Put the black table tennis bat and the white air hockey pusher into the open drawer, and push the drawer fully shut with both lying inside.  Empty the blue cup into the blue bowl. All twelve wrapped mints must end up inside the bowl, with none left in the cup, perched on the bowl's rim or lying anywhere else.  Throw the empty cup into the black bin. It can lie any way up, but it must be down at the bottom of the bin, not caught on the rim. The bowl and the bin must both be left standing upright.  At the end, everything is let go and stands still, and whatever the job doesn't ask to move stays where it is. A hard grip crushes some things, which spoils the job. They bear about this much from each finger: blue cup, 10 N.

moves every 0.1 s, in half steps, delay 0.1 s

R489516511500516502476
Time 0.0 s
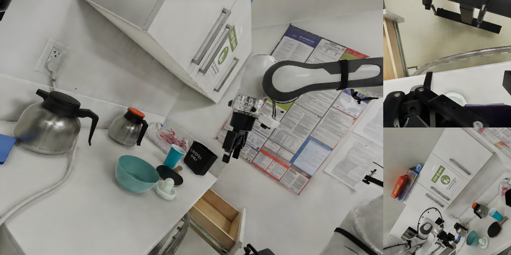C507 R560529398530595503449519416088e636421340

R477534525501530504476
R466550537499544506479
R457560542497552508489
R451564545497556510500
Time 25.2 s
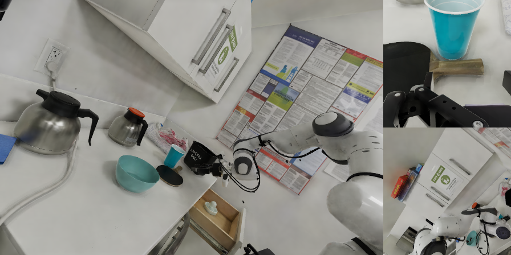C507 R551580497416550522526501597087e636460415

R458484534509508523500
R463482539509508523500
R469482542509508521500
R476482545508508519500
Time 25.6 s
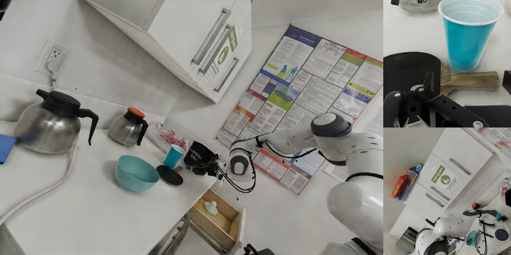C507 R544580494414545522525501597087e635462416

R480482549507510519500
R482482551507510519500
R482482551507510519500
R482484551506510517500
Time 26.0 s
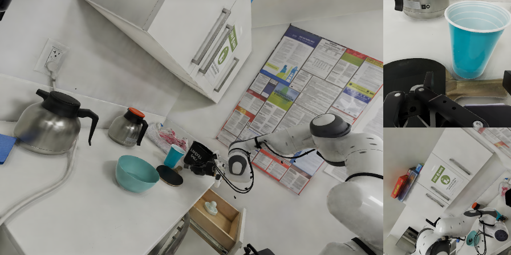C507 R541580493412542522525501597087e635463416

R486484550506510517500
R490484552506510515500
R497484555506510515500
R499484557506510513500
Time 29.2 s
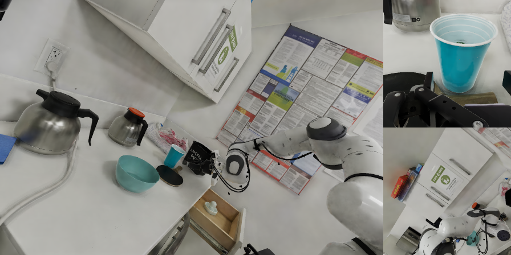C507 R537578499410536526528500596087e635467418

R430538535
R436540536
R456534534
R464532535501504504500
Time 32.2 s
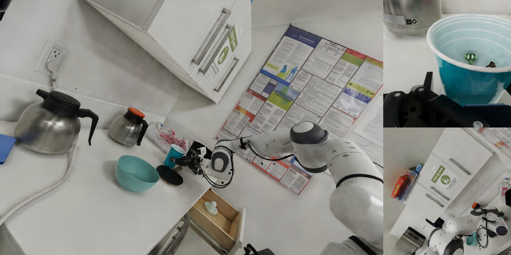C507 R521584504410535527529500596087e626478422

hold
R501498504
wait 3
R500500500500500500490
R500500500500500500490
R500500500500500500492
hold
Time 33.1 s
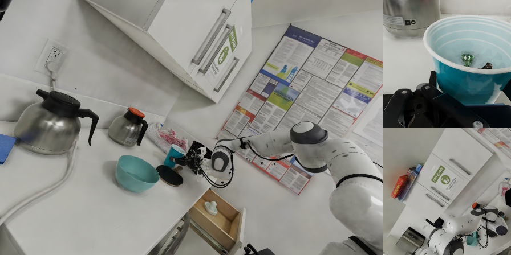C507 R521584504410535527529500596078e626478422

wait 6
R500492498
R500484498
R500468498
R500450498
R500452498
R501460494
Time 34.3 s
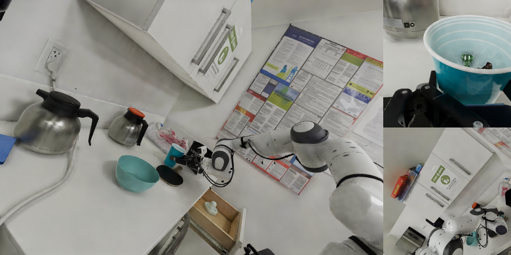C507 R521582505410534528529499596078e626478422

R502474488
R502484486
R502488486
R502488488
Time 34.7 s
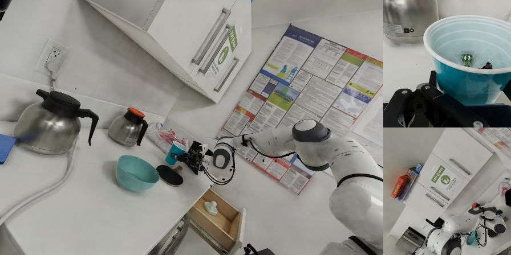C507 R520579505410534528529498596078e626475421

R503486490
R503488494
R504492498
R504496499
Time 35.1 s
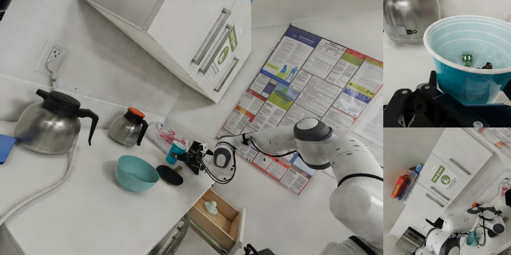C507 R520578504410535527529500596078e626474421

hold
hold
hold
hold
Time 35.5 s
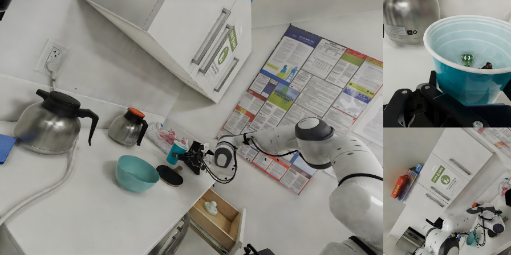C507 R521577503410535527529500596078e626473420

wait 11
R494498503516494498500
R491492505531488494500
R483486494545482492500
R476482485551478491500
R465480466553478491500
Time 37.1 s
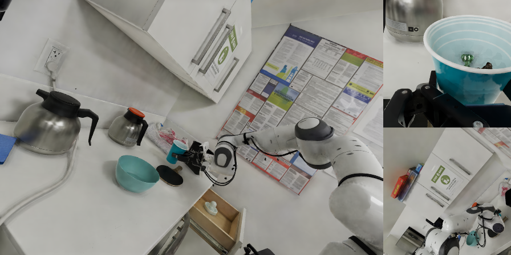C507 R520576504410534527523486596078e626473420

R462480452555476491500
R457478435555476491500
R458478423556478493500
R459474413554478493500
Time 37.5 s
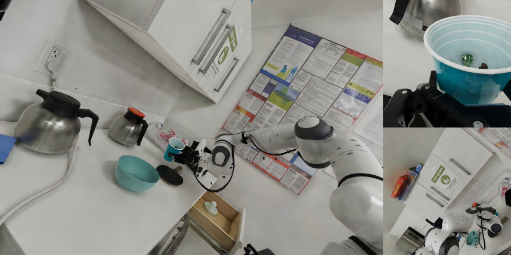C507 R514575498408531524511461591078e624473420

R460472406553480491500
R474474425541484493500
R476474422539486493500
R476472420540484495500
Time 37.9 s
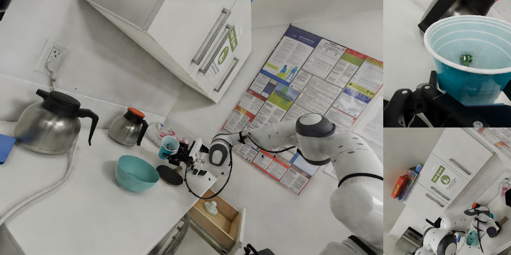C507 R506573486407529521500441580078e622470418

R478474426536488495500
R476474420538486495500
R473474415542486495500
R476474422538488495500
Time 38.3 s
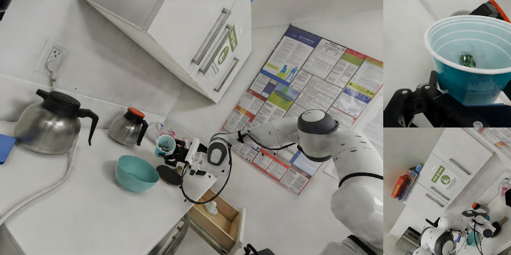C507 R501572476406527519493428569078e620467417

R475474418540488495500
R475472415544486496500
R480474426540488497500
R480474422542488497500
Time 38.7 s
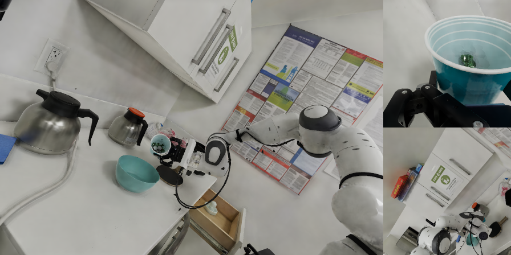C507 R495570464405526516487417554078e617464414

R478474420546488496500
R486476435540490497500
R485474431544490496500
R485474429548488498500
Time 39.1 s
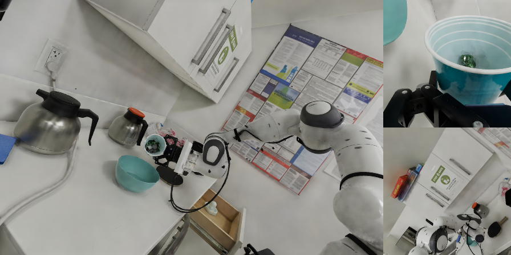C507 R490569453404524513482409536078e614461412

R485470431556488497500
R487470433558486497500
R493472448556490497500
R501476464552492497500
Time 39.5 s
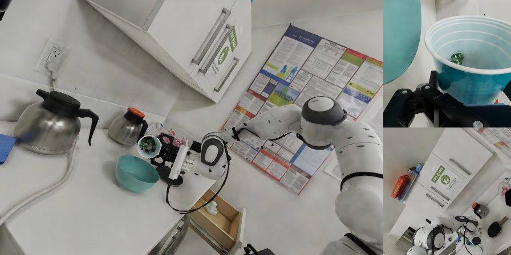C507 R486567443403522510480403512078e611459409

R507478475550494498500
R510480481548494498500
R510480483548496498500
R510480483548496500500
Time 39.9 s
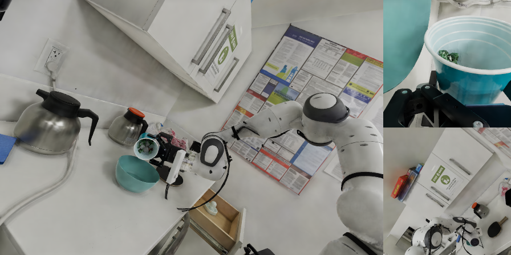C507 R484566438402520509479403489078e608457406

R510480481548496500500
R510480481548496500500
R510482481548498498500
R510482481548498498500
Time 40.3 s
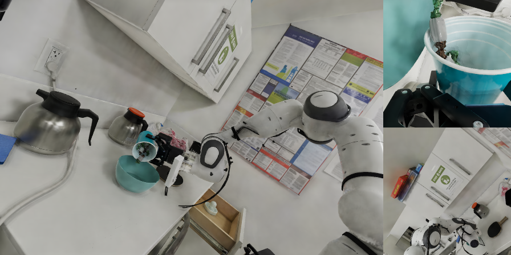C507 R484565435402518509480407469078e607455404

R510482481548498500500
R509484479548498500500
R510484481548498500500
R512486480548498498500
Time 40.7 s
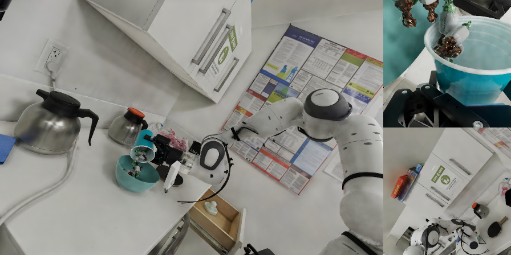C507 R483565431402516509482416450078e605454403

R512484480548500498500
R511482478548500498500
R512482486538502499500
R513482488536502499500
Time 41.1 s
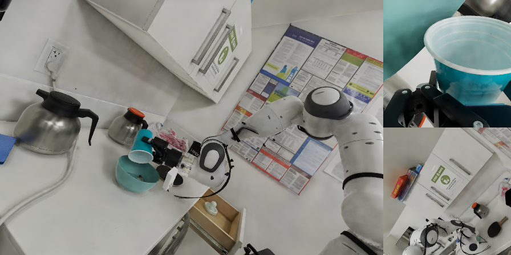C507 R483565427401515509483427434078e603454401

R515482490536502499500
R515484490534502500500
R515486488534502500500
R513486488536502499500
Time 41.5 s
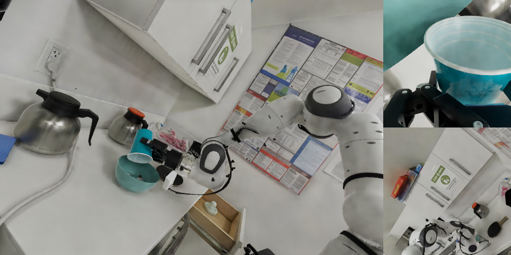C507 R483564425401513509485437424078e602453399

R513486488534502498500
R511486495526502499500
R512484500520504499500
R513484504514506500500e492478471
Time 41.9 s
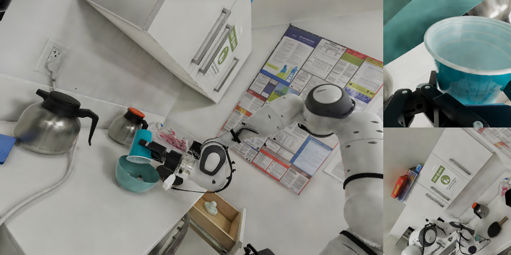C507 R483564422401513509486446417078e601452398

R513484506512506500500e492478473
R513486504510506499500
R513484504510506499500
R510486503508504499500
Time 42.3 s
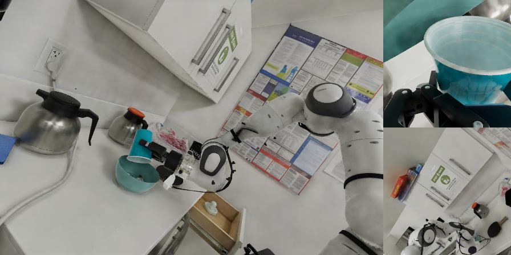C507 R483564423401512510485448416078e600451397

R508490501
R506494499
hold
hold
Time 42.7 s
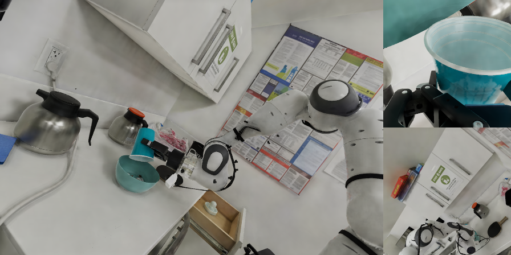C507 R485562423401512512484451414078e600449395

R498506500
R496506501
R496504501
R496504501
R496504502
R496504502
R496504501
R496504502
R496504502
R496504502
R496502502
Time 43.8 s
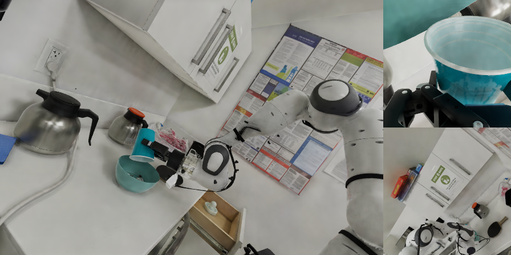C507 R485562423401512512484451415078e600449394

hold
hold
hold
hold
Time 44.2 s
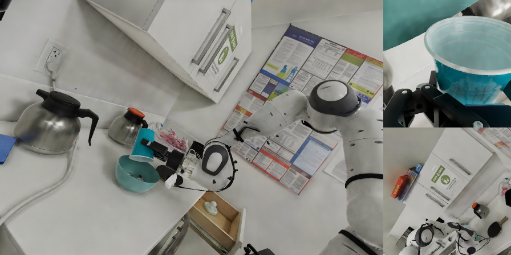C507 R484562423401512512483451415078e600449395

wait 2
R510490515484506502500
R520480530469512506500
R530470549455518508500
R538462560449522509500
R544456563444524507500
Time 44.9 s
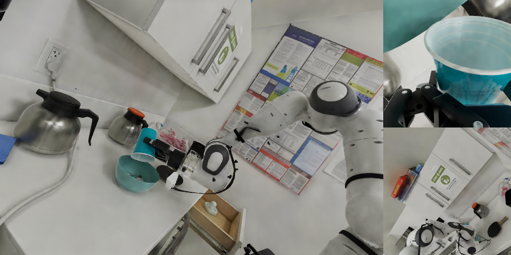C507 R486561429402511516481437424078e602449396

R548454562444524507500
R552458562442524505500
R556462561442522503500
R561466567442522503500
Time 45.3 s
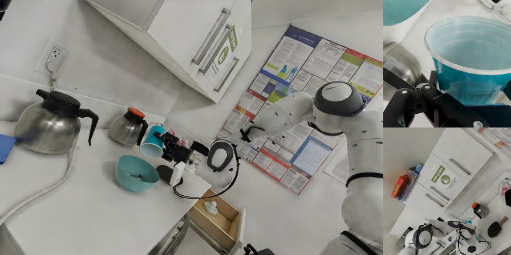C507 R491556438403510523478421442078e607447396

R565468570444522503500
R553474552456518502500
R553478552458516501500
R553482554458514501500
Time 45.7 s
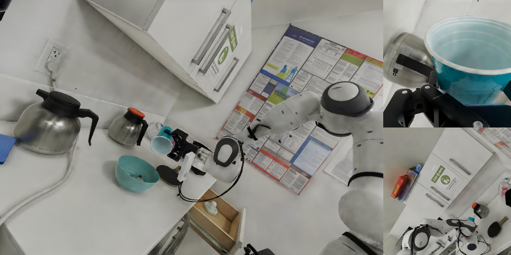C507 R498552449406513530476410464078e612444396

R551484554460514501500
R554482562460514501500
R553482568458512501500
R550482562460512501500
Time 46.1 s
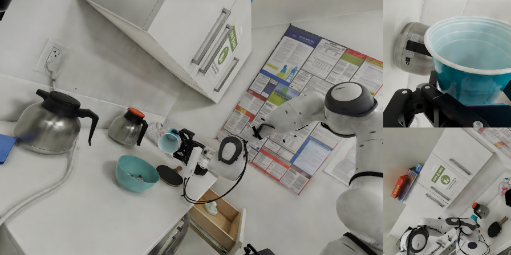C507 R504551459408516535477404483078e615443396

R551482568460512501500
R553482570458512501500
R549484564460512501500
R551482568458514503500e513488490
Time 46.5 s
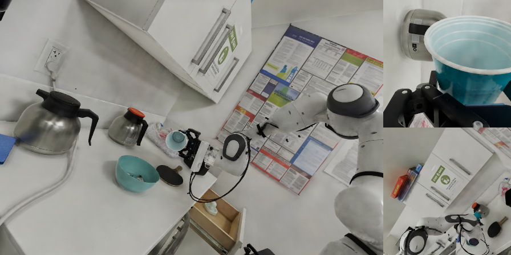C507 R511549470410520538479402501078e618442397

R551482570456514504500e513490492
R549484564460512501500
R553484570458514501500
R556484575458516501500
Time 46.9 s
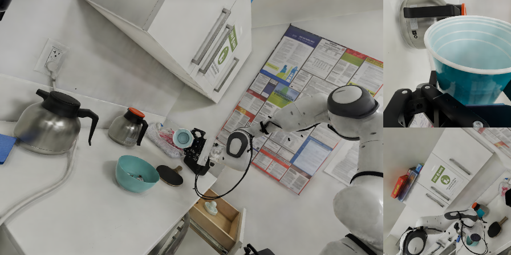C507 R517547480411524540483404520078e620442397

R556486572460516501500
R556488575460516501500
R556490577456516502500
R552494572458516503500
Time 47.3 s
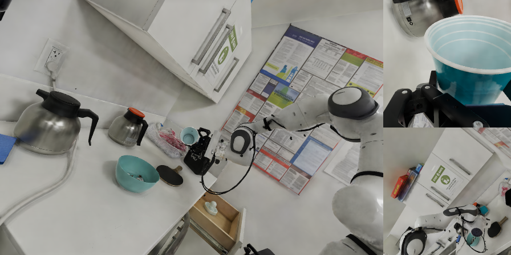C507 R525545491413529541487408538078e622442398

R552496578458516503500
R555498582458518503500
R551500580460518501500
R553498584458518503500
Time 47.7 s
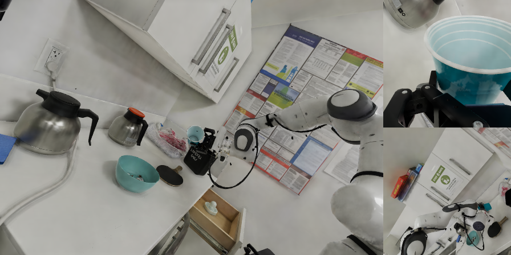C507 R531542501415534541492416554078e625443400

R553498586456520504500
R551498582460520503500
R553498586460520503500
R556498590458520503500
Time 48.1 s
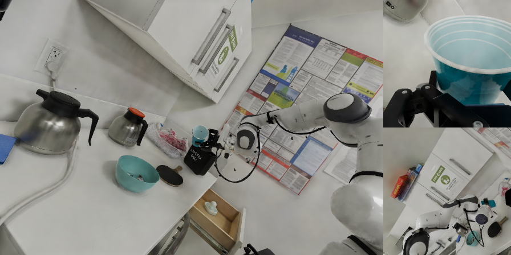C507 R538541512417539539499427569078e626446403

R553498584460520501500
R554496588460522503500
R554494590458522503500
R549494584460522503500
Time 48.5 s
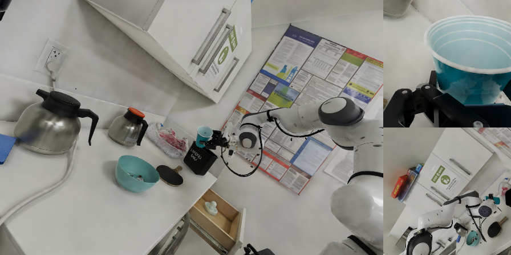C507 R545540523419544538505441581078e627449406

R550492588460520505500
R548492589458520505500
R543492583460518505500
R545494587460520505500
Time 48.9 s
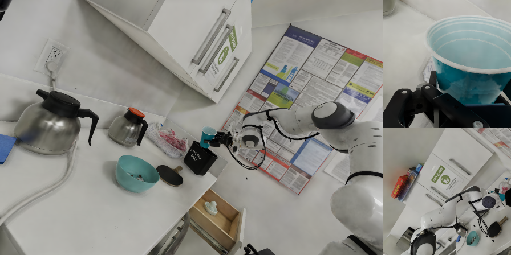C507 R553538534421550536513457589078e627453409

R546498589458522505500
R538500580462520505500
R536522574460522501500
R533538568457524497500
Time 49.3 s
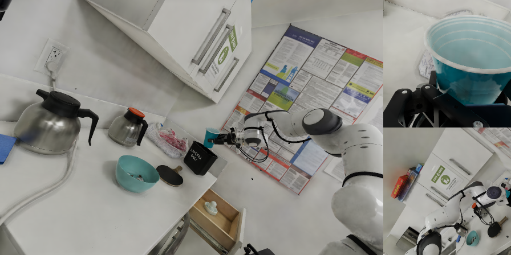C507 R559538544422554533521474594078e626460414

R525538555463520497500
R515542540471518496500
R508542529477516495500
R507540521479514495500
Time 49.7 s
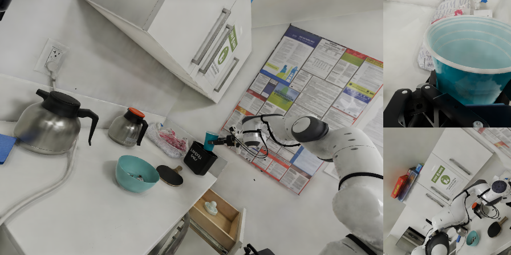C507 R563544550426560529528489595078e625469418

R506534515483514494500
R508526513485512494500
R510520513487510494500
R512516513487510494500
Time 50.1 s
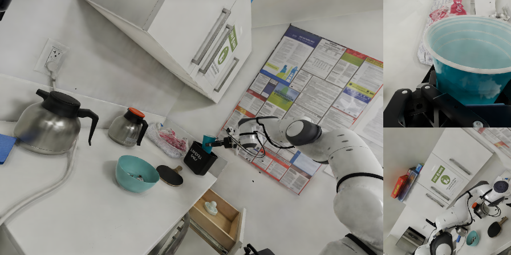C507 R562550551428563528532494595078e623473420

R512514513487510496500
R511516511487510496500
R511512509489510495500
R511508509491508495500
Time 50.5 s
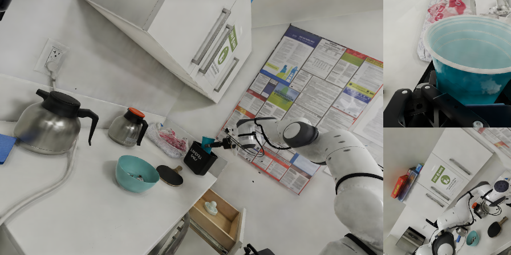C507 R562553551429565527534498594078e622476421

R509502509494508497500
R509498509496506497500
R511496509496506497500
R511496507496506497500
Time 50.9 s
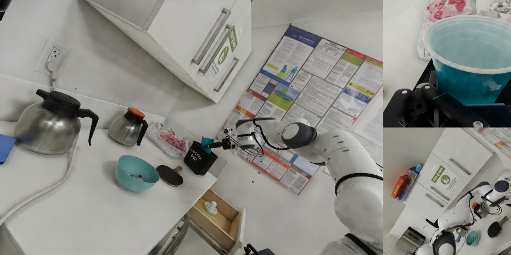C507 R562554552430566527535498594078e622476421

R509496505496506499500
R504498503
hold
hold
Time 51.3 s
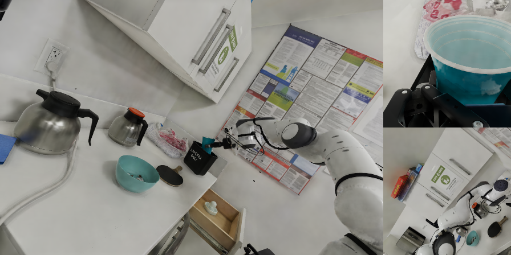C507 R563553552431567528537500593078e622477421

hold
hold
R500500500500500500510
R500500500500500500510
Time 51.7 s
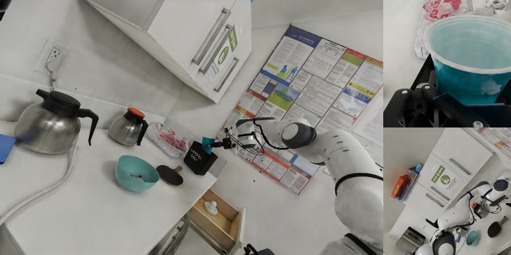C507 R564553552431567528537500593078e622477421

R500500500500500500508
hold
R519474492
R536450485
